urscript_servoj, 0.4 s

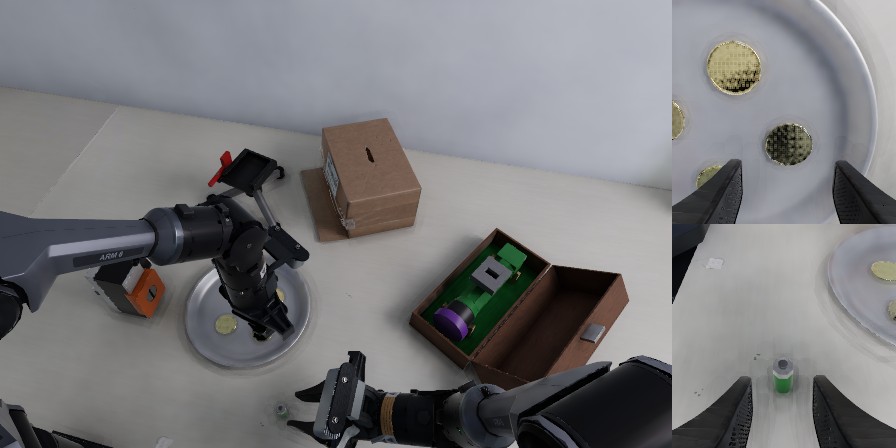R joints 33 111 -27 -59 -53 12, 152 21 44, -3 86 -52, 100 4 0, 32. L joints -34 105 -61 -3 52 1, 264 124 55, -1 -1 -100, -52 -85 1, 49. Camera 1 -67 688, 58 15 -80, 25 -97 0
servoj([0.5726, 1.9394, -0.4738, -1.0277, -0.9230, 0.2132]) # right
rq_move(173) # right
servoj([-0.5981, 1.8293, -1.0642, -0.0501, 0.9085, 0.0127]) # left
rq_move(130) # left

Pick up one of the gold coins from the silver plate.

servoj([-0.6027, 1.8460, -1.0600, -0.0355, 0.8922, 0.0227]) # left
rq_move(132) # left
